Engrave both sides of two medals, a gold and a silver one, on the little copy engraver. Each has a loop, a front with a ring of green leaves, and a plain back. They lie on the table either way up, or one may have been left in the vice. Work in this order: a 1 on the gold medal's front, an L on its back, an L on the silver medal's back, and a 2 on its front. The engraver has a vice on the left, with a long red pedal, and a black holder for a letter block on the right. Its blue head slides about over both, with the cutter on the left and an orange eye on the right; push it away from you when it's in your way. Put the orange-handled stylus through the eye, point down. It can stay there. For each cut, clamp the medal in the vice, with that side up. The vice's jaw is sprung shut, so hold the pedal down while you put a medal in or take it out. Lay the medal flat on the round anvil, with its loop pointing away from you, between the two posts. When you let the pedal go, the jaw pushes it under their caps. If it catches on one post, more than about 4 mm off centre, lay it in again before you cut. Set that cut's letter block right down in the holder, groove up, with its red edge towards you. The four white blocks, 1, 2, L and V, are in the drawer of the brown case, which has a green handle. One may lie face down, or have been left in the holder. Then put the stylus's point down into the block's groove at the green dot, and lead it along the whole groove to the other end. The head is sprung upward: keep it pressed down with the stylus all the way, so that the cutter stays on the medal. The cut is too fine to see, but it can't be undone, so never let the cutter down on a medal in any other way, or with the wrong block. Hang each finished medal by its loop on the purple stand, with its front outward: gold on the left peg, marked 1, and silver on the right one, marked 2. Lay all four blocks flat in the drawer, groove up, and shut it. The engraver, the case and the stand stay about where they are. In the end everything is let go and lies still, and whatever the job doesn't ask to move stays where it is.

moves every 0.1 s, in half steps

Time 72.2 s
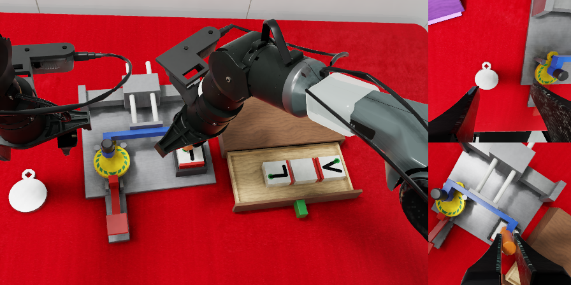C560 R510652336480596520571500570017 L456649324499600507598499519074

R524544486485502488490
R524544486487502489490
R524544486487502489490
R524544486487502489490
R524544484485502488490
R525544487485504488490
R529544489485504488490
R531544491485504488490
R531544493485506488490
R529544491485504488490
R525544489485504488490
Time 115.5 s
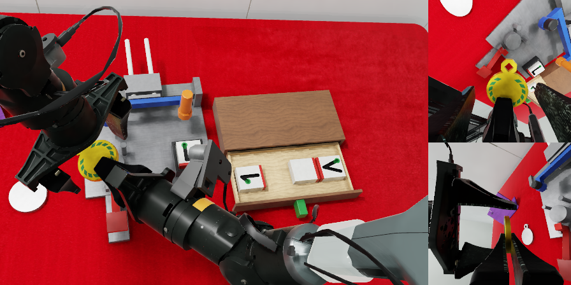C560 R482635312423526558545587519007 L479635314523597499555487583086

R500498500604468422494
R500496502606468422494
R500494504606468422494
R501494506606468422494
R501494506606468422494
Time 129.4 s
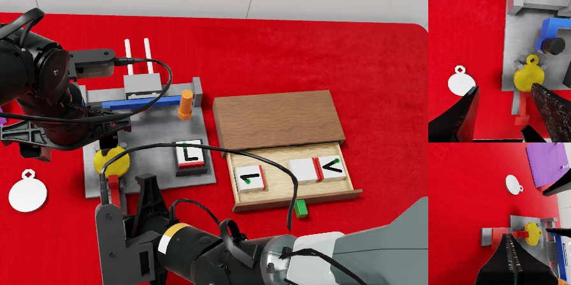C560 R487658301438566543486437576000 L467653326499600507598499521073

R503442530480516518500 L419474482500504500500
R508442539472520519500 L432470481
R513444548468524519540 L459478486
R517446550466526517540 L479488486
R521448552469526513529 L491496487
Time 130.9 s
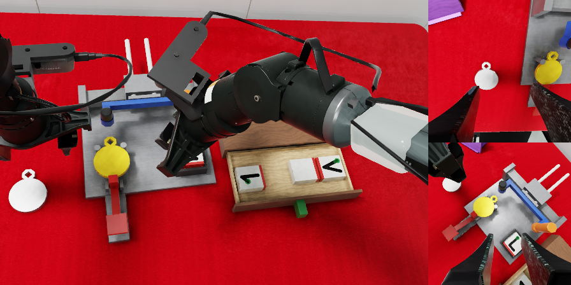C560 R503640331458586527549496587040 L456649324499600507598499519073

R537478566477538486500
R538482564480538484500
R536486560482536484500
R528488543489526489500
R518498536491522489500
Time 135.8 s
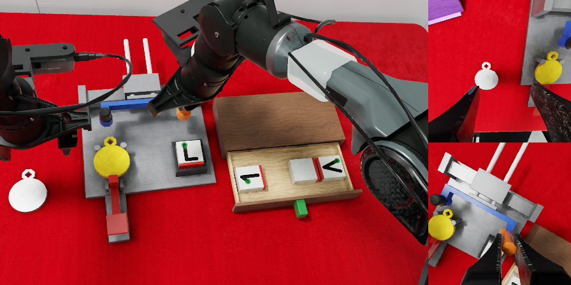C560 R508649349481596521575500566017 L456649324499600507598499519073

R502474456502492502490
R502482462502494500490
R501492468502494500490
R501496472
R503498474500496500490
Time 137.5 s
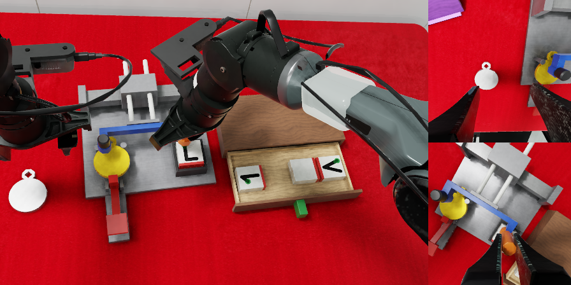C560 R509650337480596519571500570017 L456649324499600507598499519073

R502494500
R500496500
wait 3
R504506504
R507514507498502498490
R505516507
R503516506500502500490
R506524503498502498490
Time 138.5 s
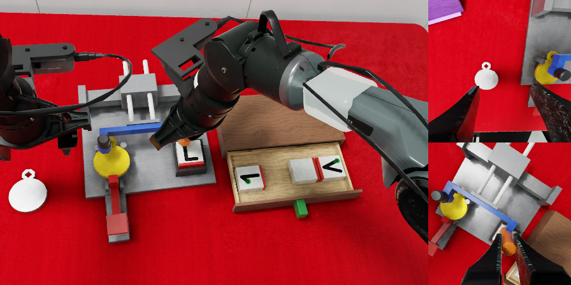C560 R509650337480596520571500570017 L456649324499600507598499519073

R510532499496502496490
R513538495493502493490
R515540491491502493490
R517538490491502491490
R517538490491502491490
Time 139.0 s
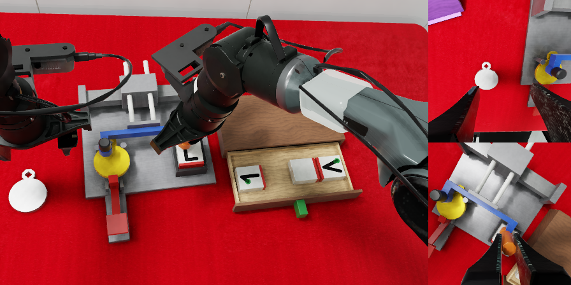C560 R509652337480596519572500570017 L456649323499600507598499519073

R517538490491502491490
R520542486489500491490
R522546484489500489490
R524552482487500489490
R526552481485502488490
R526552481485502486490
R526552481485500486490
R526552481485500488490
R526552481485500486490
R526552481485502486490
R526552479485502488490
R526552479485502488490
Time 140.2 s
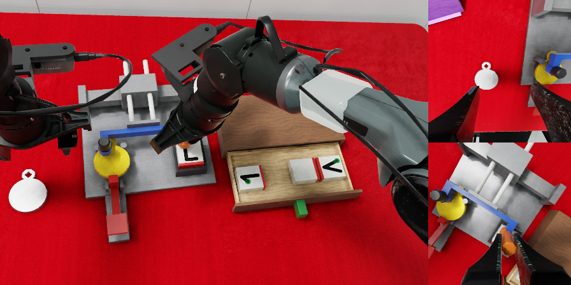C560 R509652337480596520572500570017 L456649323499600507598499519073

R526552481485500486490
R526552479485502486490
R526552479485502486490
R525546474487500489490
R521540470487498489490
R522540464487498489490
R522542462487496489490
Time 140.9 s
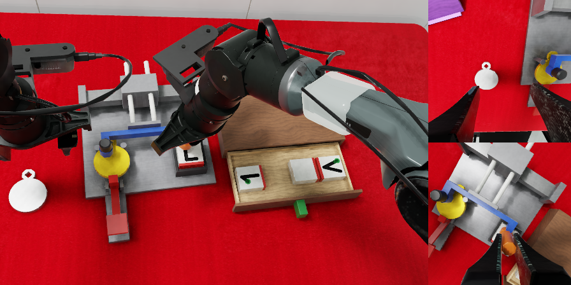C560 R509652336480596520572500570017 L456649323499600507598499519073

R522542464487498489490
R521542468487498489490
R521540468487498489490
R521540472487498489490
R521542474487498489490
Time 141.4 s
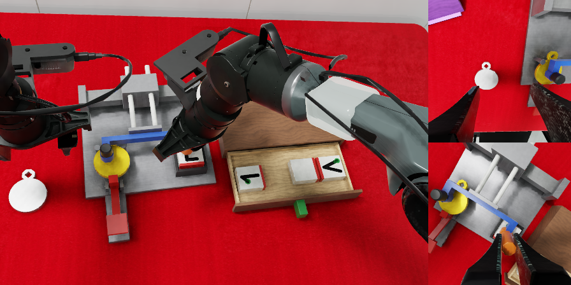C560 R510652334480596520571500570017 L456649323499600507598499519073

R519540476489500489490
R519540476489500489490
R519540476487500489490
R520540478487498489490
R520540478489498489490
R520540478487500489490
R521540476487500489490
R521540472487498489490
R524540466487498489490
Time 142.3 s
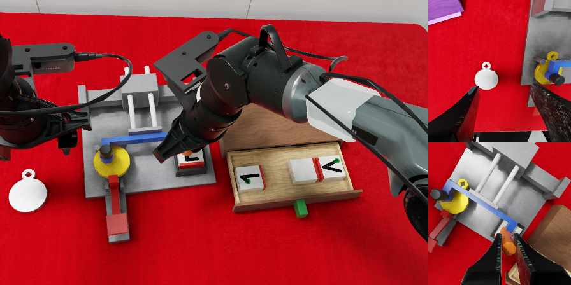C560 R510652333480596520571500571017 L456649323499600507598499519073

R524540462487496489490
R522540464489498489490
R522540466489498489490
R521540468487498489490
R521540472487498489490
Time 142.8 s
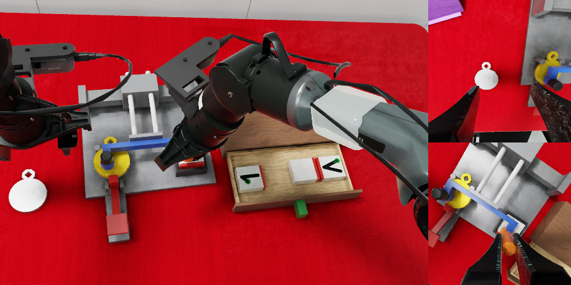C560 R510652331480596519570500572017 L456649323499600507598499519073

R521540474487498489490
R521540476487498489490
R521540476489498489490
R521540476489498489490
R519540476487498489490
R518540478487498489490
R520540478487498489490
R526540481487500489490
R532540483487502489490
R530540483487502489490
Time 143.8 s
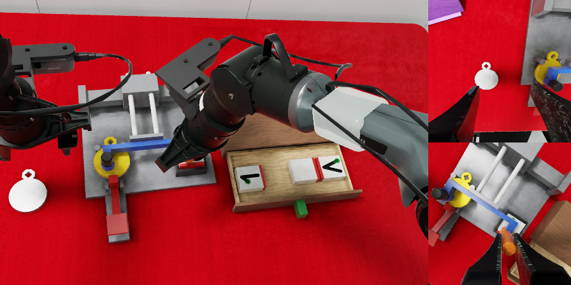C560 R511652331479596520570500572017 L456649323499600507598499519073

R534540483487504489490
R536540482487504489490
R540540482487504489490
R540540482487506489490
R538540484487504489490
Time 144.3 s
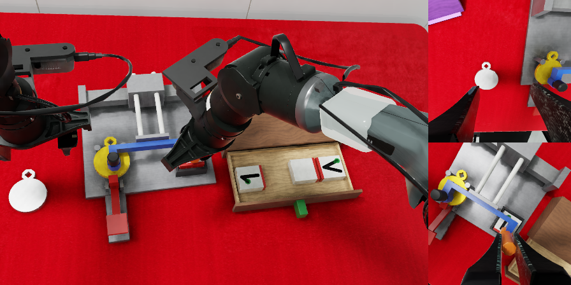C560 R513652331480596520571500570017 L456649323499600507598499519073

R536538484487504489490
R532538481487504489490
R528540481487502489490
R526538481487502489490
R526538483489502489490
R526540481487502489490
R526540481487502489490
R526540481487500489490
R526538481487502489490
R522530484489502491490
R519520488489502491490
R515512491493500493490
R510502497494502495490
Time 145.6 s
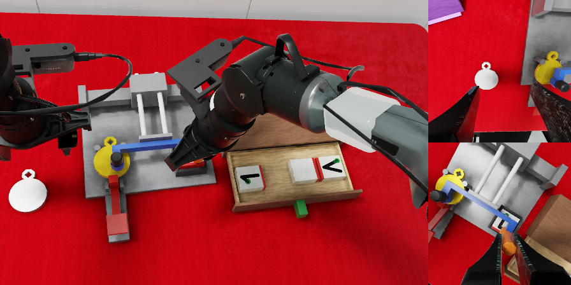C560 R514652331480596520572500570017 L456649323499600507598499519073

R506494501496502498490
R502484504498502500490
R499476506500500500490
R497468508502502502490
R500476504500502500490
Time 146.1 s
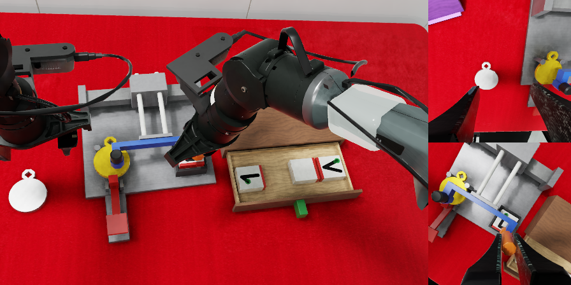C560 R514649331480596520572500570017 L456649323499600507598499519073

R502484502
R504490502
R502494502
R496490522
R490488541498504498490
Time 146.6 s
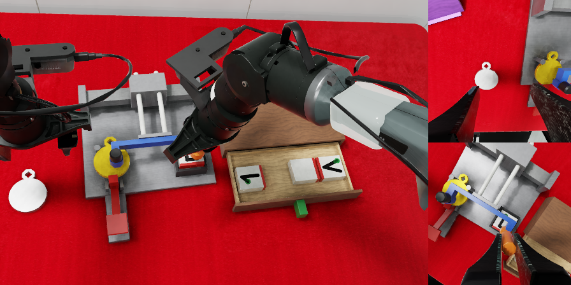C560 R513647332480596520572500569017 L456649323499600507598499519073

R483490567498508498490
R480498580498510498490
R490502559498508498490
R492508556498506498490
R492514557496506498490
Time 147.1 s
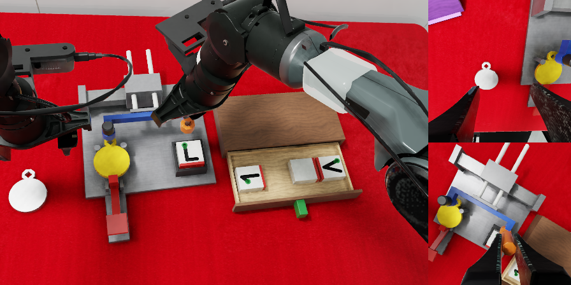C560 R509646344481596520575500567017 L456649323499600507598499519073

R493520550498506498490
R496526538500506500490
R500522520
R502514516
R503506514
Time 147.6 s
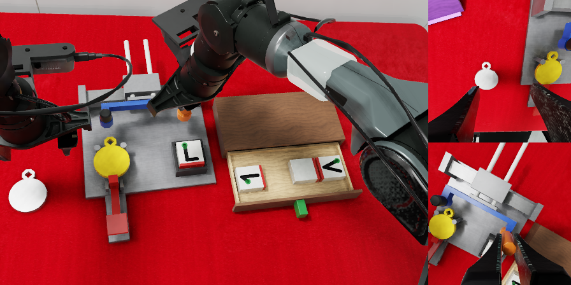C560 R508649349482596520576501565017 L456649323499600507598499519073

R503504512
R503504512
R503504512
R501504510500502500519
R501502506500500500519
R500500502500500500513
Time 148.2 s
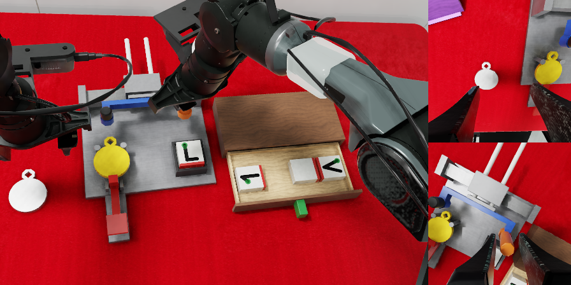C560 R508649350482596521576501565035 L456649323499600507598499519073

hold
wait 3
R505476490
R510452483
R501438468499504508500
R488432457502510518500
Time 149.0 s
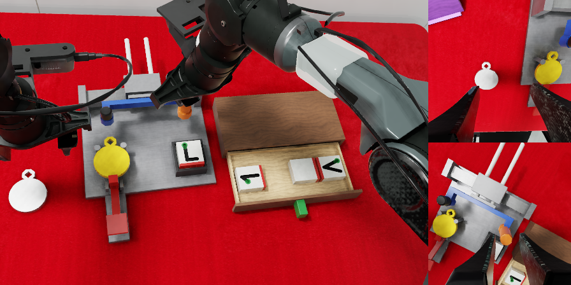C560 R509643349480596522577501564035 L456649323499600507598499519073

R478450443503518528500
R473472433505524535500
R465490428504526539464
R461498428502528540464
R461502430500528540480
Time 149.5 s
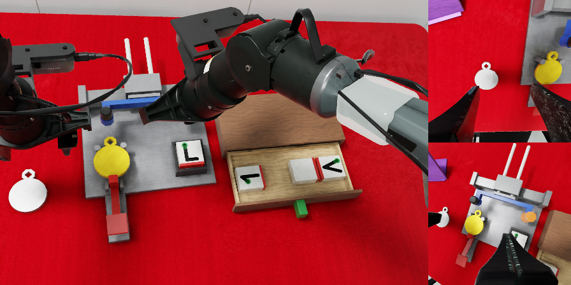C560 R504639336464588530585518550000 L456649323499600507598499519073

R461504430500528540500
R461508428498528542500
R459510427498528542500
R459512425496528544500 L525504507500502502500
R459514425494528544500 L549506513
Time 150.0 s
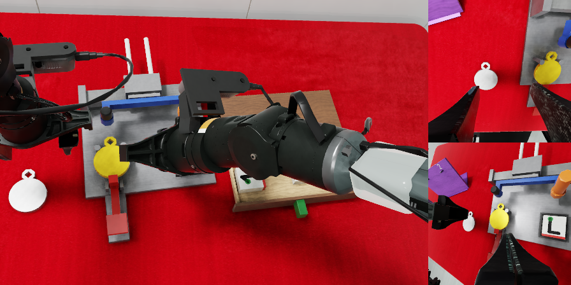C560 R496643321448577537585542532000 L458649324500600507598499519073

R463522430492526539500 L573510517
R466526434491522533500 L585514517
R473526445491518527500 L577514514
R475538447491518525500 L573526511
R476550443491520525500 L571538511500498502500
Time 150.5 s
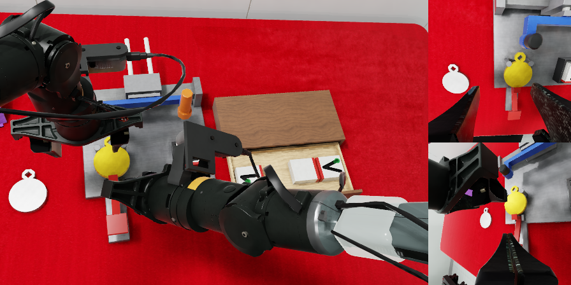C560 R489648309438566542577562516000 L474651327500600507598498519073

R481546450494516519500 L557540508
R485548466497512514500 L538536506
R490548479499508506500 L521528510
R494546483 L515522514
R499542486502500498500 L511516513
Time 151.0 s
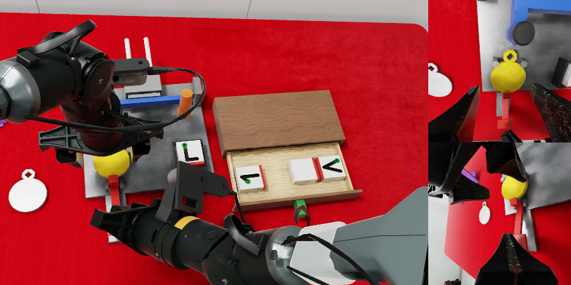C560 R485657304437562546573567510000 L480658326499600504598500520073

R503538488 L509510511
R505534490502498496500 L507506511
R505528488503498494500 L507504511
R505520488503496494500 L507504509
R507522491501496494500 L507504509
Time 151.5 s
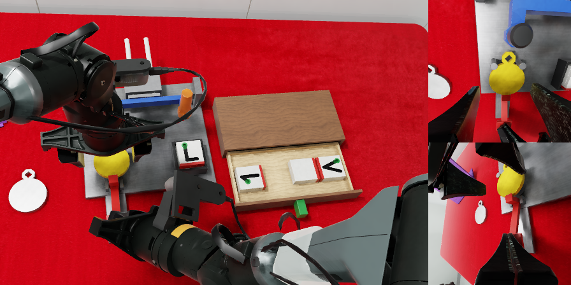C560 R484661303437561548573567511000 L480658327499600505598500519073

R509528493501498492500 L505504507
R511532493501498492500 L504502504
R511528493501498492500
R511522493501498494500
R511518493501498494500
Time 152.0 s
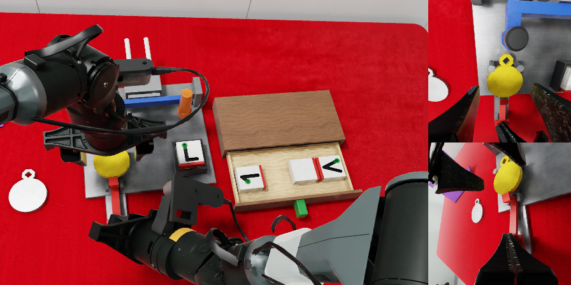C560 R484664303437562548574566512000 L481658328499600507598500519073

R511516493499498494500
R511516493499498494500
R511516493499498494500
R511516493499498494500
R511514493
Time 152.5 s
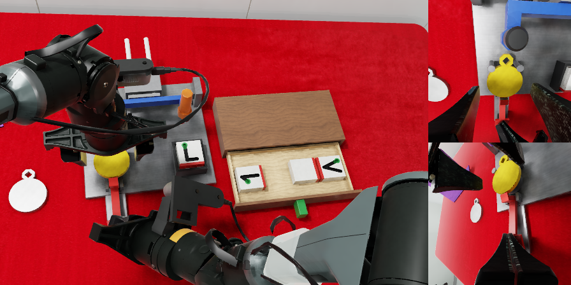C560 R485665303438562548575566512000 L481658328499600507598500519073

R509510495
R504506496
R502502498
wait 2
L498512498
L497522494498500502500
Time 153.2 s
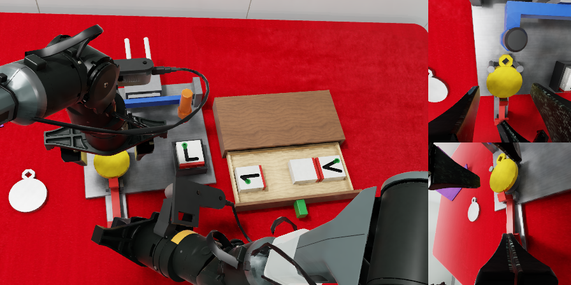C560 R485665302438563547575565512000 L481659328499600507598500519073

L496530496
L496534496
L498528500500500500500
L500520502
L500512500
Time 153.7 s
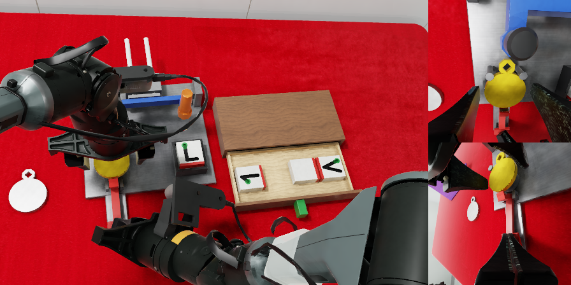C560 R485666302438563547576564512000 L481664329499600507598499519073

L498508498
L496506496
L496504496
L496504496
L496504496
L498504496
hold
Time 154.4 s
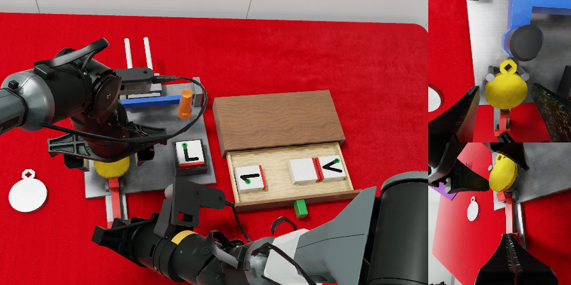C560 R485666302438563547576564512000 L481664328499600507598500519073

L500500500500500500468
L500500500500500500468
L500500500500500500482
L500500500500500500487
L500500500500500500487
L500500500500500500488
L498496502490498497490
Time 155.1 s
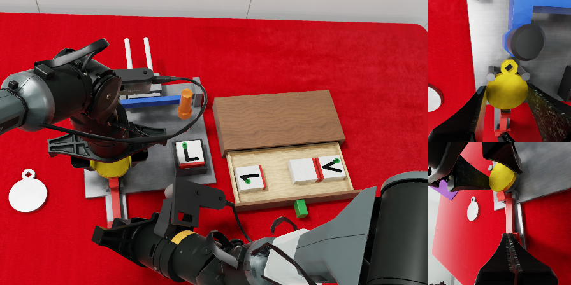C560 R485666302438563547576564512000 L481664328499600507598500519055

L496490502478498496490
L498488498474498495490
L500488496475498493490
L503480486484498494490
L508472477490498497490
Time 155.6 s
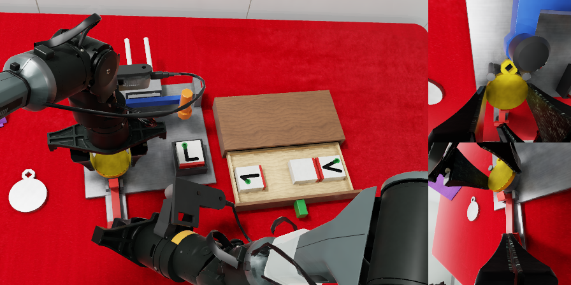C560 R485666302438563547576564512000 L481664328501600494598500520055

L509468475
L504464478
R502486504498502502500 L500460482496488496490
R505474509498504504500 L493458487497478494490
R503452510497502508500 L493452485495466491490
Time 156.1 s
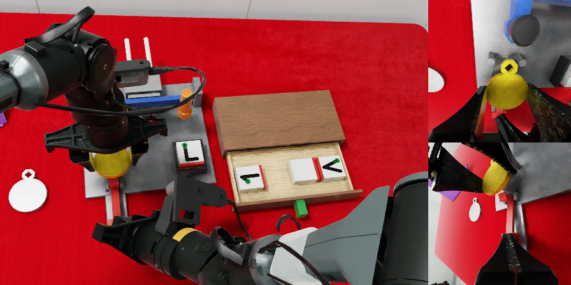C560 R486663303438563547575565511000 L482658325503600494597499525055

R501440510499502512500 L496444481495458489490
R501424508498504520500 L496442481497456488490
R499416506499508528500 L500444484497458486490
R495420506501508530500 L501456490499466488490
R497414506500510536500 L501458486497466490490
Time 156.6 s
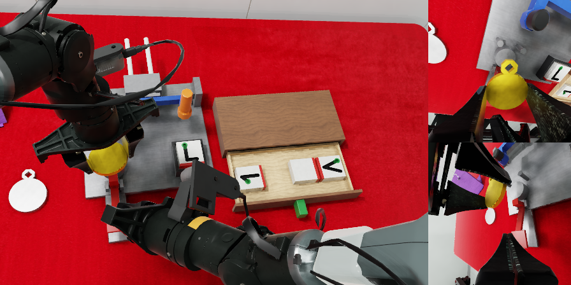C560 R487651303433557547568573507000 L481650322511599494587494549055

R504404504500512542500 L502456482497464490490
R501412506502510538500 L502460484499470490490
R505412507502510538540 L502458484499470490490
R507414507502510536540 L501460486499470490490
R510416505500510536533 L501462486499472490490
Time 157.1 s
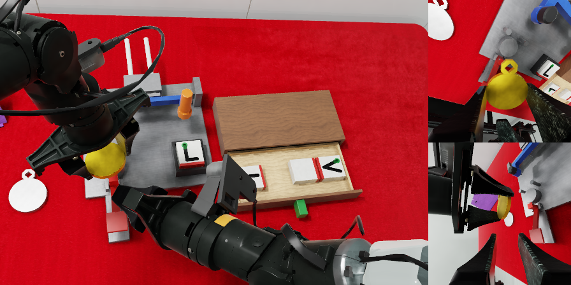C560 R490638303426544551552585501037 L481643318516599495576491565055

R504432504503508530513 L501470492501478490490
R503448510501508530500 L499468490501476490490
R501460512501508530500 L499466490499474490490
R499462512501508530500 L497464490499472492490
R497466512503506526500 L499468492499476492490
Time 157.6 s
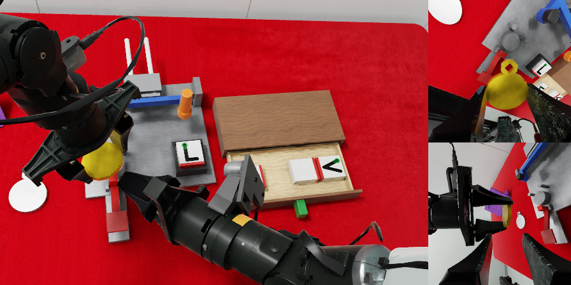C560 R492632304423534554539592498044 L481639316520598498565488575055

R491478511502504520500 L497476494501482494490
R487486513502504516500 L496482496499484494490
R483490512502504516500 L496484496498484496490
R481492512502504516500 L496484496498484496490
R481488512502504516500 L498484496500486496490
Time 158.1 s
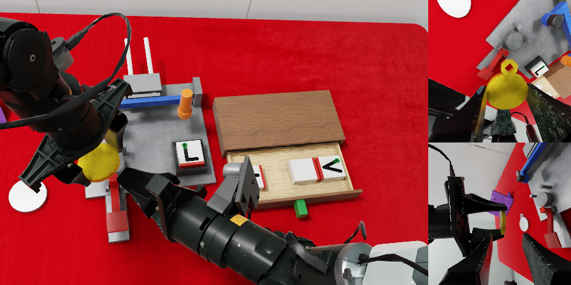C560 R491634306423531556534594496044 L480637314522598498557489581055

R483482508503502514500 L498486498500490496490
R485478505503500512500 L500488500500494496490
R485476505505500511500 L502488500
R487474505505500511500 L502488502
R487474505505500511500 L500488502
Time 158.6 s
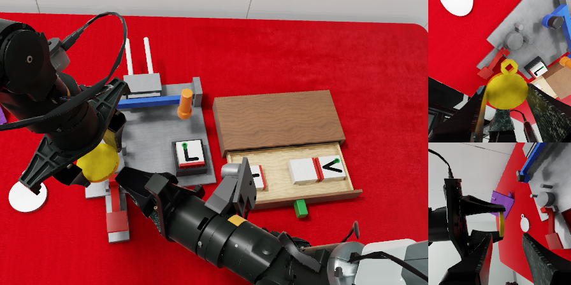C560 R491634306423529556532595496044 L480637314522598499555488582055

R489478505503500510500 L500490500
R492486503501500506500 L500492500
R496494502 L500496500
hold
hold
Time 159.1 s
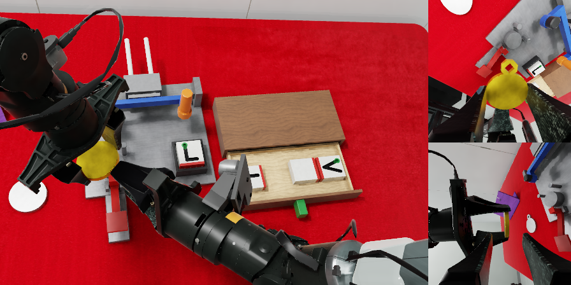C560 R489632307422525557529596497044 L480636314523597500554487583055

hold
R491504505
R483508510
R478510516
R478508518500502500500
R480506516
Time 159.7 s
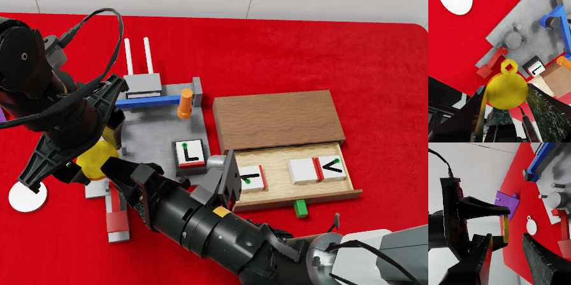C560 R486633309422526557529596496044 L480636314523597500554487583055

R484504514
R491504511
R491504511
R489502511500502500500
R489502511
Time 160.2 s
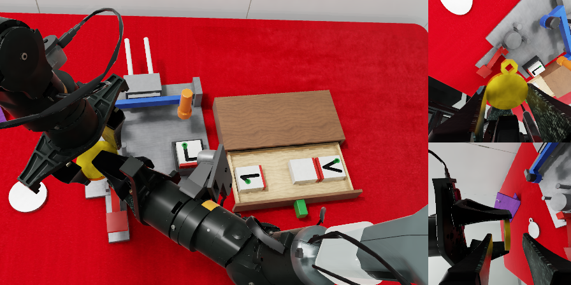C560 R483634311422525557529596496044 L480636314523597500554487583055

R491502509
R495504506
R500504504
R502504502
R502502502
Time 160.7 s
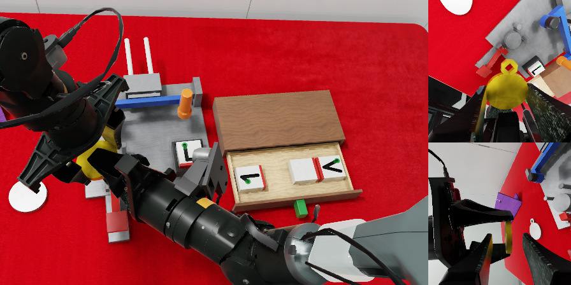C560 R482634312422525558528596496044 L480636314523597500554487583055

R502502502500502500460
R502502502500502500460
R502502502500502500471
R502500502500502500491
R502500502500502500494
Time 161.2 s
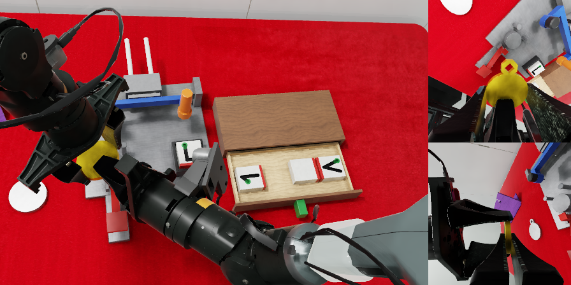C560 R482634312422525558529596497007 L480635314523597500554487583055

R502500500500500500494
R500500500500500500494
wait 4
L500500500500500500532
L500500500500500500532
L500500500500500500522
